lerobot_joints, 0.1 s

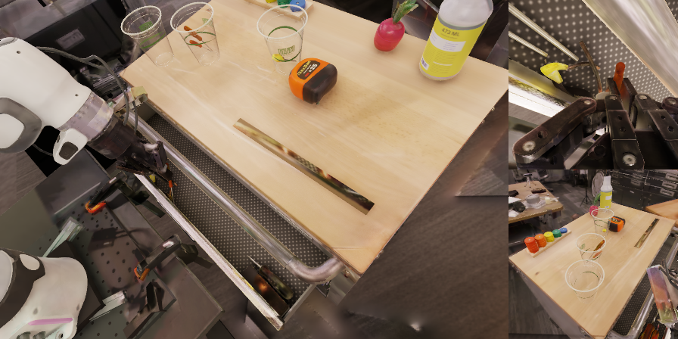R joints -48 -76 115 -162 91 129 116, 299 50 -67, 14 -36 -92, 66 -66 36, 9. Camera 320 -372 451, 20 46 -86, 71 -68 -20
{"j1.pos": -47.8, "j2.pos": -75.8, "j3.pos": 115.2, "j4.pos": -161.8, "j5.pos": 90.6, "j6.pos": 128.8, "j7.pos": 115.6, "grip.pos": 10}

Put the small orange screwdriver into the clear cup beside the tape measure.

{"j1.pos": -48.5, "j2.pos": -75.1, "j3.pos": 114.3, "j4.pos": -162.7, "j5.pos": 93.0, "j6.pos": 128.4, "j7.pos": 111.8, "grip.pos": 0}
